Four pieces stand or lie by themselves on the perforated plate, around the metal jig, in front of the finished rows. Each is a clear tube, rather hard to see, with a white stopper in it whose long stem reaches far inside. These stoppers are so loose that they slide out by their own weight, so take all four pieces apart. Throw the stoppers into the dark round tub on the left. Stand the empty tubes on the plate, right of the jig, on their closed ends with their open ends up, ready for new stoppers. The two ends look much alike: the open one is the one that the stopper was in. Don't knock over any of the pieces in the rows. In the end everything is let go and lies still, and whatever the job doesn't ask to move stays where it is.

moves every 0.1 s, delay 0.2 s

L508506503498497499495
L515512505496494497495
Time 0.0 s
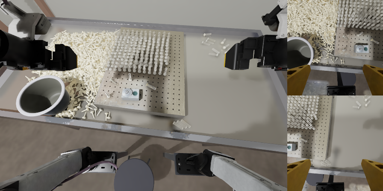C564 R571562307502586551600500497094 L434565310503589546600498497094

L523521508493490496490
L527526510491486495490
L529529511490483495490
L529529512490480495490
L528528511491480496490
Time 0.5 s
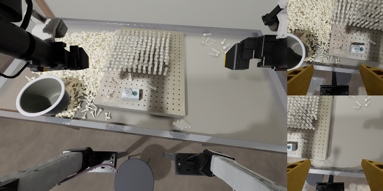C564 R571562307502586551600500497094 L443571312504592540600494503079

L528528511492480496490
L529527510492480496490
L530528509492480496490
L531528510492480496490
L531528509492480496490
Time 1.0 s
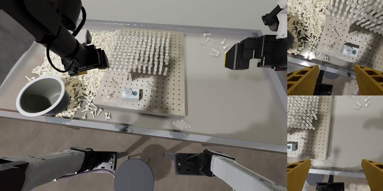C564 R571562307502586551600500497094 L456582317503596528597490523060

L531528510492480497490
L532526510493480497490
L533524512494481496490
L534521513496481496490
L535521513496481495493
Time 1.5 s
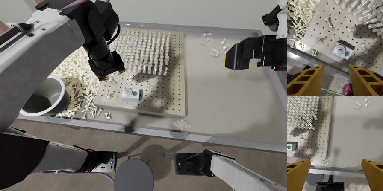C564 R571562307502586551600500497094 L469595320501599515589492544041

L536522512495482495500
L537523511494482495500
L538524511494482494500
L539524511494482494500
L539524510494483494500
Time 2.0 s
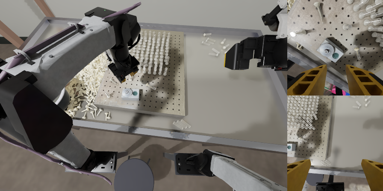C564 R571562307502586551600500497094 L482606324501600507578495562033

L539525510494483494500
L539527509494483494500
L537527508495484495500
L527519504496488496500
L523516503496490496500
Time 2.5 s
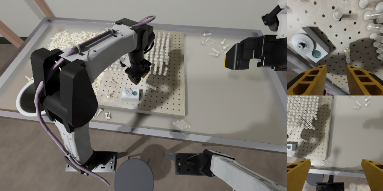C564 R571562307502586551600500497094 L495617329505600499564497577033

L521514504497491496500
L521516504498492497500
L519515501497494497500
L516512500498496498500
L514510502499496497500
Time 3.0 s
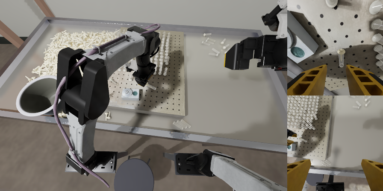C564 R571562307502586551600500497094 L501625330508600496554499584033

L512509501499497498500
L511510500498498498500
L511511499498498499500
L512511500
L511509500499498498500
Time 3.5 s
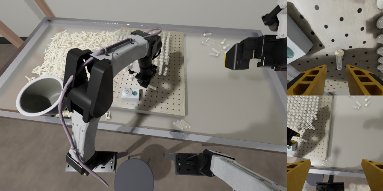C564 R571562307502586551600500497094 L504629331509599495550500586033

L510506500
L508504499
L507503499
L506504499
L506503499
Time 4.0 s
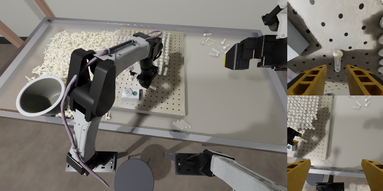C564 R571562307502586551600500497094 L505630331510599495549500587032

L506502499
L505501500
L503499500
hold
hold
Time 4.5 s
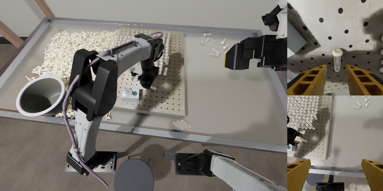C564 R571562307502586551600500497094 L507631331510599494549500587032

hold
L500506500
L501511499501501499500
L499513496
L496515491497501502500
L496513492497501502500
L496513493
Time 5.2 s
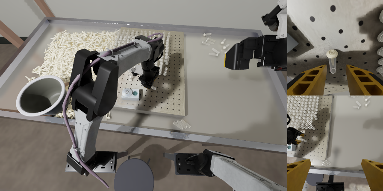C564 R571562307502586551600500497094 L508633332513599497549497587032

L495516493497501502500
L495517492497501502500
L496513494497501502500
L496509494497500502500
L497506495
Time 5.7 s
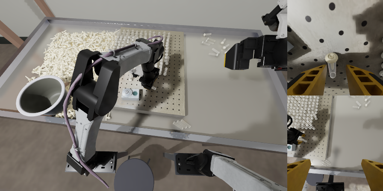C564 R571562307502586551600500497094 L508636332513599497549497587032

L497504495
L497504495
L497504495
L497504495
L497504495
L498503496
L498503496
L498503498
L498502498
hold
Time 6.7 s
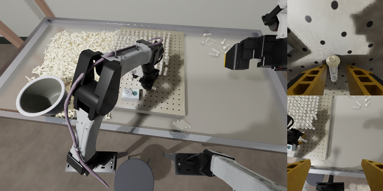C564 R571562307502586551600500497094 L508637332512599496549498587032

hold
hold
hold
L500499501500500500476
L500499501500500500476
L500499501500500500490
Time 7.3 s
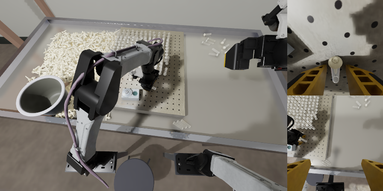C564 R571562307502586551600500497094 L508638331512599495549499587026

hold
hold
hold
L499492503503500505505
L499484506507500511500
L499480508512500516500
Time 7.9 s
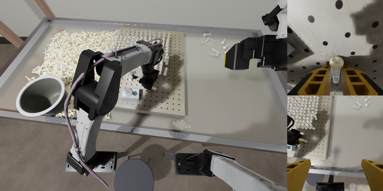C564 R571562307502586551600500497094 L507638331511599494549500587014

L498480510515500519500
L495478508516499522500
L493475509517498523500
L494481510515498517500
L495488512512498510500
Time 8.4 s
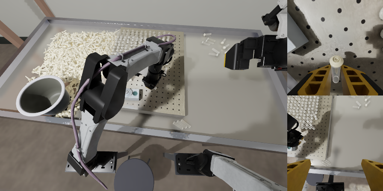C564 R571562307502586551600500497094 L508631329490599503551503586014

L493493511507497505500
L494495509505498503500
L496495507504498502500
L497495507504499502500
L498496506503499501500
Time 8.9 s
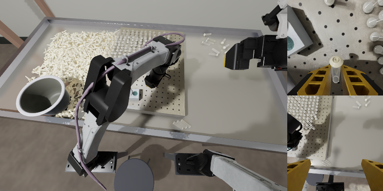C564 R571562307502586551600500497094 L507628330480597511550501586014

L498497504
L499499501
hold
hold
hold
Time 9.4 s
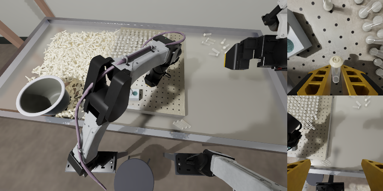C564 R571562307502586551600500497094 L507627332478597514550499587014

L486496501501499500500
L472492501501498500500
L468490500501497500500
L464478503504497498500
L463471503506498496500
L460471501505499497500
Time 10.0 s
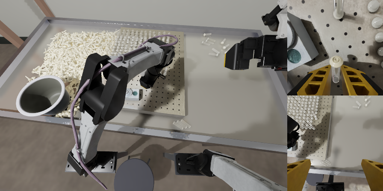C564 R571562307502586551600500497094 L499630331475596510546503589014

L457474500505499497500
L456479498504499498500
L457481496504499498500
L457482496504500498500
L457482495505500499500
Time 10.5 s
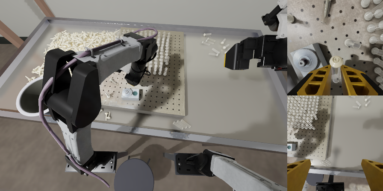C564 R571562307502586551600500497094 L483624331477597512540498592014

L457482494504500499500
L456483493505500499500
L456484493505500499500
L456485492505501499500
L457486492505501499500
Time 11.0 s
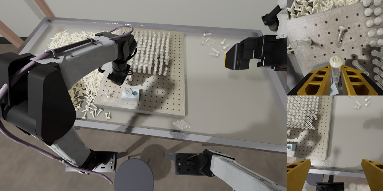C564 R571562307502586551600500497094 L465620330477596515535494593014

L457487491505501498500
L458487490504501498500
L459488489504501497500
L461489489505502497500
L462490489505502497500
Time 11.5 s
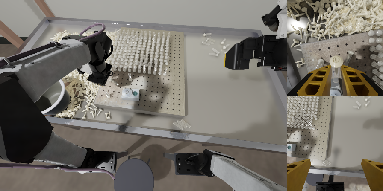C564 R571562307502586551600500497094 L446617328477596518530489595014

L463490489505502496500
L463491489506502495500
L464491488506503494500
L465491488506503493500
L467491489507503492500
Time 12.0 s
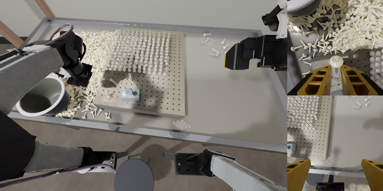C564 R571562307502586551600500497094 L427614325479595522523483596014

L468492489508503490500
L469492489508504487500
L471492490510504482500
L473491493512504478500
L479490497513505475500
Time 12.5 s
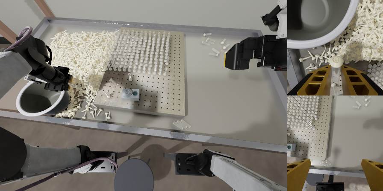C564 R571562307502586551600500497094 L408613319488596526514476596014

L484491501513506474500
L491493504514506473500
L494491506515505473500
L496490507516504473500
L497489507516503474500
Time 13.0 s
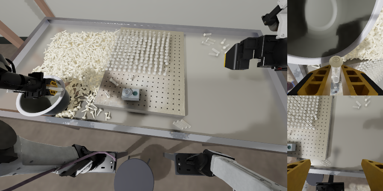C564 R571562307502586551600500497094 L396613314516593533500466594014

L497488507517502475500
L497487507517501475500
L497488508517501476500
L496488509517500477500
L496489509517499480500
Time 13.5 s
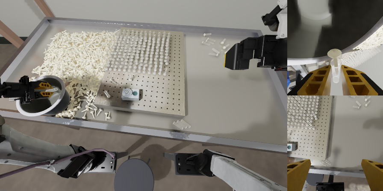C564 R571562307502586551600500497094 L393613312546578541483462591014

L494488509517498483500
L495488509515498490500
L496490509513499496500
L506489510513501502500
L514490510513504506500
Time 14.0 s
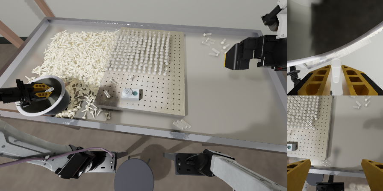C564 R571562307502586551600500497094 L391612312563561549472459587014

L526490510515507511500
L536483511517510515500
L542479512519512517500
L544480510519512517500
L546485509518512516500
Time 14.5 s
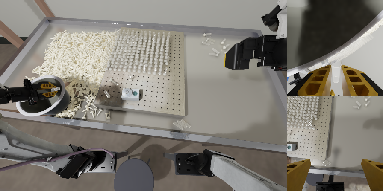C564 R571562307502586551600500497094 L397614315559563551484447583014

L548487508518513516500
L550488507517513515500
L550489506515512514500
L550491505514512513500
L549492504514511512500
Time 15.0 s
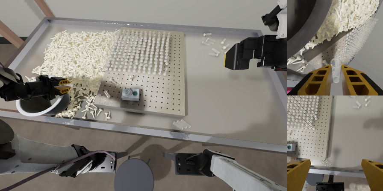C564 R571562307502586551600500497094 L414612320551565556516429569014

L548494503514511512500
L548495502513511511500
L548495501513511511500
L547496500513510511500
L547497500513510512500
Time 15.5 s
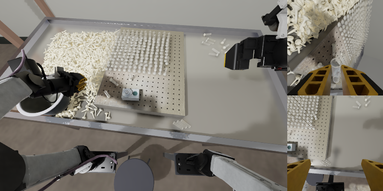C564 R571562307502586551600500497094 L432611324548564560542423549014

L546498500513509512500
L544499500514509512500
L543500499514508512500
L542500498514507512500
L541501498514507512500
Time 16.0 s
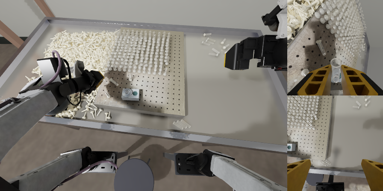C564 R571562307502586551600500497094 L452610328546560565562425525014

L539501499514507512500
L539501499515506512500
L539502499515506513500
L538506499514506514500
L536510499514505515500
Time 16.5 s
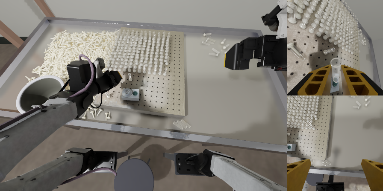C564 R571562307502586551600500497094 L471609329546552572574433501014

L535511499515505515500
L534511498515505515500
L534511498515505516500
L534511498516505516500
L535510498517505516500
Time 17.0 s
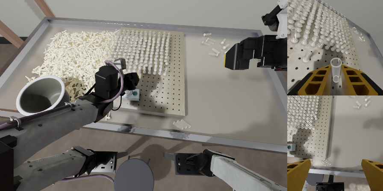C564 R571562307502586551600500497094 L490610331546543578582447480014

L535510498518505516500
L536509499518505516500
L536508501519505516500
L537506502521505515500
L536510502522506515500
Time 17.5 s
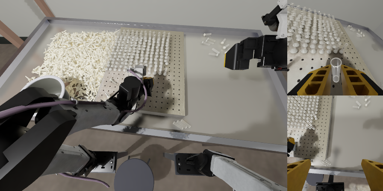C564 R571562307502586551600500497094 L507615331547533582587467464014

L532514501520505514500
L521512499514504512500
L514512499512504510500
L510509499512504507500
L510513498511505507500
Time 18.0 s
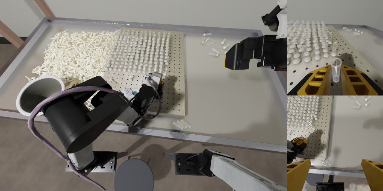C564 R571562307502586551600500497094 L519621332548520585587488453014

L510514496508505507500
L509509496506504505500
L508505496505504503500
L506504496504503501500
L505504496503503501500
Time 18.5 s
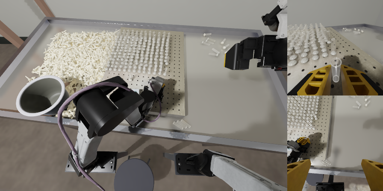C564 R571562307502586551600500497094 L521627333549515586587498450014

L505504496502503501500
L505504496502503501500
L505502496502503501500
L504502495501503502500
L503502495501503502500
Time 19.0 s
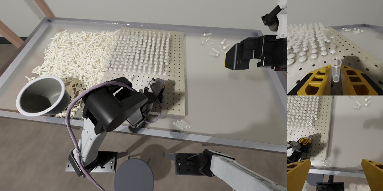C564 R571562307502586551600500497094 L522630333550513586587498450014

L503502495501503502500
L503502495501503502500
L503502495501503502500
L503502495501503502500
L503502495
L502502496
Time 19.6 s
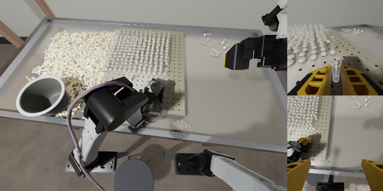C564 R571562307502586551600500497094 L522630333550512586587499450014

L501502496
L501502497
L500502498
L500502498
L500502499
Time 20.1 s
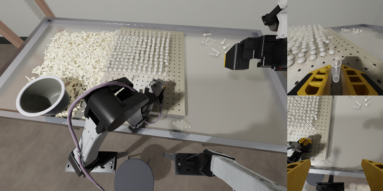C564 R571562307502586551600500497094 L522630332551512585586501449014

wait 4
L499501499499500500523
L499501499499500500523
L500499501500500499512
L501495503
L500495503
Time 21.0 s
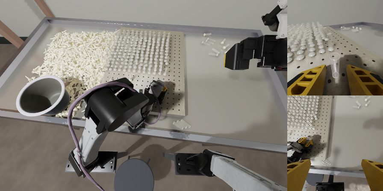C564 R571562307502586551600500497094 L522631331552514584585501448035

L500494503
L498487499
L496480495
L492469488
L490456484503499497500
L483451485497497493500
L475456488489494491500
L471463494484491488500
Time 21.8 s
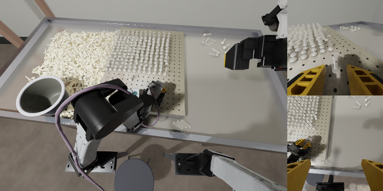C564 R571562307502586551600500497094 L520627326553518583584501446035

L471466500483489485500
L471475504482489484500
L471480504481489484500
L474482503481490484500
L477480503482490483500
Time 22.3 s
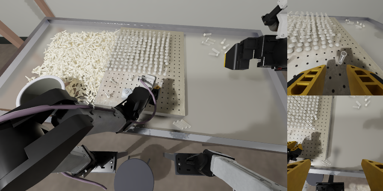C564 R571562307502586551600500497094 L509620323545537581589484458035

L481477505483490482500
L483474507483489482500
L484474507484489482500
L484474507484489483500
L484476507484490483500
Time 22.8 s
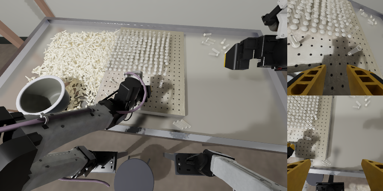C564 R571562307502586551600500497094 L498621322539558572591463480035

L484476507484490484500
L485476506484490484500
L485476505485490484500
L485476505485489484500
L485477504485489485500
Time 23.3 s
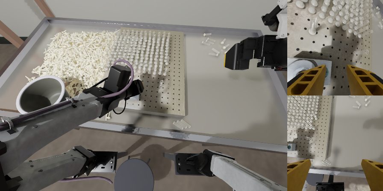C564 R571562307502586551600500497094 L489620321537573557586450508035

L485478504485489486500
L484480504485489486500
L484483504484489487500
L484487503483489487500
L484490503483489487500
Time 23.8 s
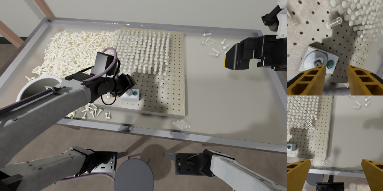C564 R571562307502586551600500497094 L481617320539582542575445536035

L483491503483488488500
L483490503483488488500
L483490503483488488500
L482491503483488488500
L482491502484488488500
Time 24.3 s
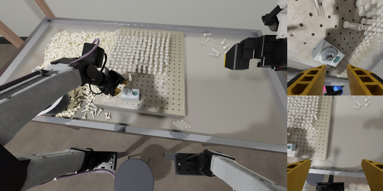C564 R571562307502586551600500497094 L472616319544586524560451563035

L482492503484488488500
L482492503484487488500
L482493503484487488500
L482494503484487488500
L482495502484487488500
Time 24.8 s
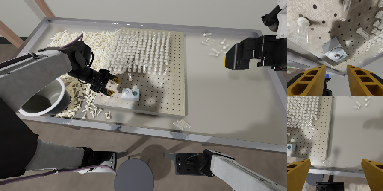C564 R571562307502586551600500497094 L464616318553585508542466584035

L481497503484487489500
L481499502484487489500
L483500503486487490500
L487499503491490492500
L491500503494492494500
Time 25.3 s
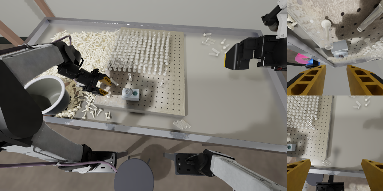C564 R571562307502586551600500497094 L456617316563578496523486596035

L493501503496494495500
L494502502496494496500
L493502501496495496500
L493502500495495496500
L493504500495495496500
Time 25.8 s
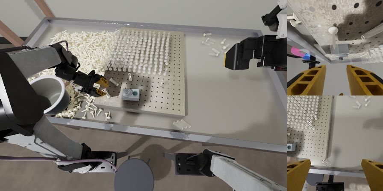C564 R571562307502586551600500497094 L453620316568573494515494599035

L494502502497496497500
L496499502499497498500
L497497502500497499500
L497496502
L497496502
